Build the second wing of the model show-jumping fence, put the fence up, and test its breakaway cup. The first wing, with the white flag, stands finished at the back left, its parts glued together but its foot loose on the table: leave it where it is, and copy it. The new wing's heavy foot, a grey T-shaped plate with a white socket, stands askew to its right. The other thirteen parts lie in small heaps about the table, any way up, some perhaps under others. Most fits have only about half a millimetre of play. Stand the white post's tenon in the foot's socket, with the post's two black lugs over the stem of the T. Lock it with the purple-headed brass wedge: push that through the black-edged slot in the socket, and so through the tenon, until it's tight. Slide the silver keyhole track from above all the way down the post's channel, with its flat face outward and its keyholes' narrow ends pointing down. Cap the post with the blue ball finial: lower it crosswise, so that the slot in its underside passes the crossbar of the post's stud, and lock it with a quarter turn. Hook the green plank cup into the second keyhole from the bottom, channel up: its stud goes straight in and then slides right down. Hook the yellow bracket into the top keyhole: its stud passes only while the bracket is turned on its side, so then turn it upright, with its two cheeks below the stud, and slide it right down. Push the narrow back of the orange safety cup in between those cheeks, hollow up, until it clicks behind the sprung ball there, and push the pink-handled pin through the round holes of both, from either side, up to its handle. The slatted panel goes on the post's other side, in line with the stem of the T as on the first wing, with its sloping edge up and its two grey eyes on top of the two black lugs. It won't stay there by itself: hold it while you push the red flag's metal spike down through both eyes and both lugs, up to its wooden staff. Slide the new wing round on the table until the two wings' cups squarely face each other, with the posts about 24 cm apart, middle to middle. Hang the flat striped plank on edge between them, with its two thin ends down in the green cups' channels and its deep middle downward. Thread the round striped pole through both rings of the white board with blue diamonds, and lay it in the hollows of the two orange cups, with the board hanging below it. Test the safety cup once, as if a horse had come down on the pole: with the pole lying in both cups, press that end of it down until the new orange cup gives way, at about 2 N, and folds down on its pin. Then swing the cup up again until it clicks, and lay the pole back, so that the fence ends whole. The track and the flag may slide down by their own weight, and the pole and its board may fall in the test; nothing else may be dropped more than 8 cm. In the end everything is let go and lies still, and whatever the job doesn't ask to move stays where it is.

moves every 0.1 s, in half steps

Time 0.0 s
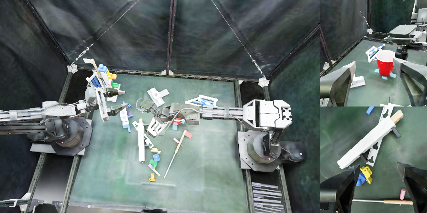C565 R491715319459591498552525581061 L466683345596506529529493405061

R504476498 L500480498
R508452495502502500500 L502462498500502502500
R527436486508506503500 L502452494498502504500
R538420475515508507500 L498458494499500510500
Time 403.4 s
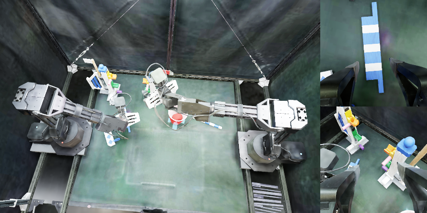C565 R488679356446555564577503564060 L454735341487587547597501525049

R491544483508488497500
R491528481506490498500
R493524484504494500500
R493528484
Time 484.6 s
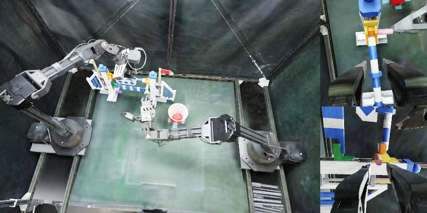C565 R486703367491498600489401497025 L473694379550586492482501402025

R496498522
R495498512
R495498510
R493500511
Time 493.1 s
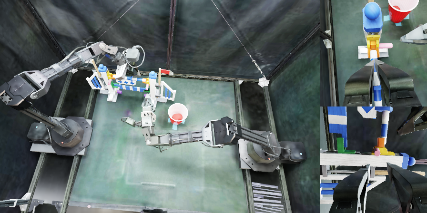C565 R487703360492497600489401496027 L479692378565575491485501401000

L526478492496496466500
L526478492496496468500
L516486493496496478500
L514488495497496480500
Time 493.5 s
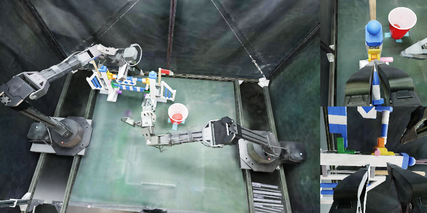C565 R487703360492497600489401496027 L483689378577564490487501401000

L514488495497498482500
L512488495497498482500
L508492497497498486500
L510492495497498486500
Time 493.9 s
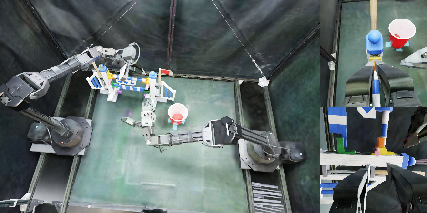C565 R487703360492497600489401496027 L486687377583556490488500401000

L510494495497498484500
L508496493497498488500
L506498496497498490500
L502502496
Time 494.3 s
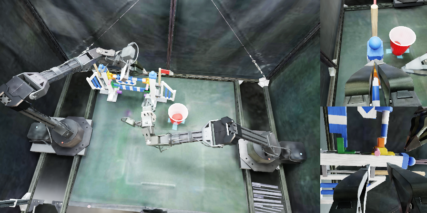C565 R487703360492497600489401496027 L488685377586550491490500401000

L500502494
L498504496
L498504496
L498504496
L498506496
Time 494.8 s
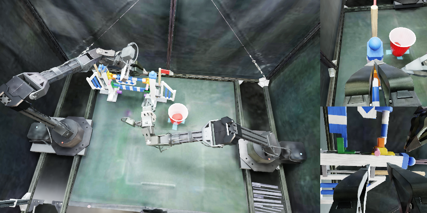C565 R487703360492497600489401496027 L488685377587549491490500401000

L498502496
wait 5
L502500498
L506498498
L508500497
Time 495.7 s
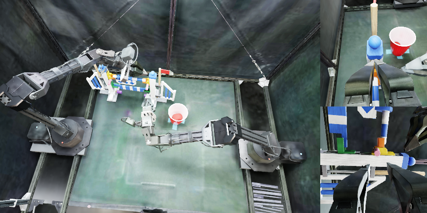C565 R487703360492497600489401496027 L488686377587549491490500400000

L510502495
L512502493
L512502493
L510504493
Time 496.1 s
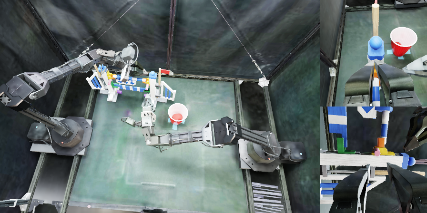C565 R487703360492497600489401496027 L488686377587549492491500400000

L510502493
L508504493
L507502491
L508502495
L506504498
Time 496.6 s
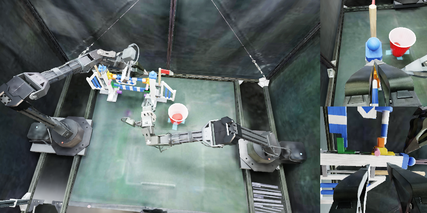C565 R487703360492497600489401496027 L489686376587549491490500401000

hold
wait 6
L490494501
L478488504
L468478502500500500540
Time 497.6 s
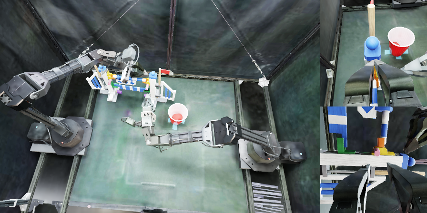C565 R487703360492497600489401496027 L488686376587549490489499401005

L460468507502498500540
L456466507502498500539
L456466505502498500519
L456464505502498500507
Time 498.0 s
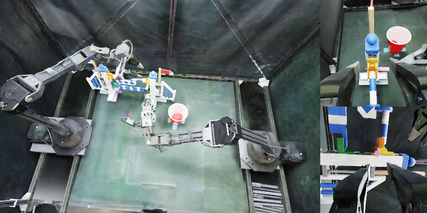C565 R487703360492497600489401496027 L482681377586549490489499401048

L456464505
L470474504
L482484505
L492492505
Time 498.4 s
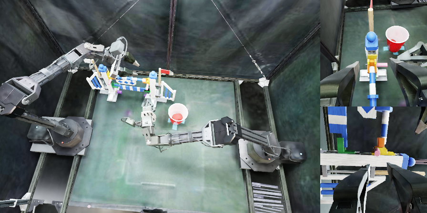C565 R487703360492497600489401496027 L478678377586549490489499401049

L494492502
L494492502
L494492502
L494496504
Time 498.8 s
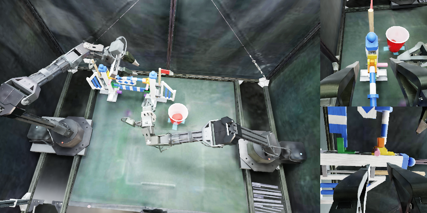C565 R487703360492497600489401496027 L478677377587549491489500401049

L496498502
hold
hold
hold
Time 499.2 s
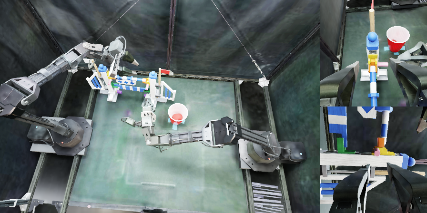C565 R487703360492497600489401496027 L477677377587549491490500401049

hold
hold
hold
hold
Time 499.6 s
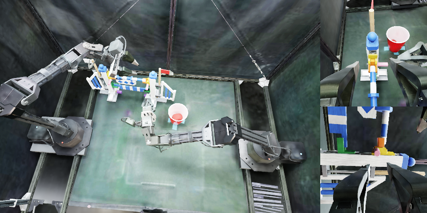C565 R487703360492497600489401496027 L477677377587549491490500401049

hold
hold
hold
hold
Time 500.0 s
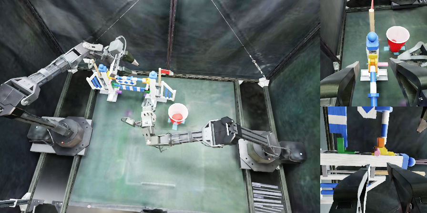C565 R487703360492497600489401496027 L477677377587549491490500401049

hold
hold
hold
hold
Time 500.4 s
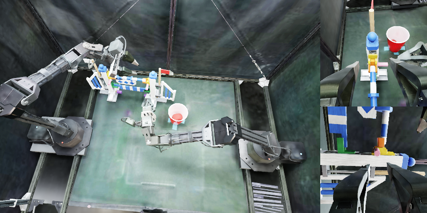C565 R487703360492497600489401496027 L477677377587549491490500401049

done
